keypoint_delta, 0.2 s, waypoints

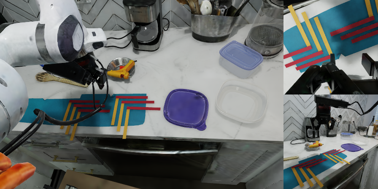R -238 543 446, -2 100 0, -90 -1 43, 50. Camera 702, -10 81 57, 99 12 0

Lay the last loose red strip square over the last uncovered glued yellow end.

R478483507507499522503501478
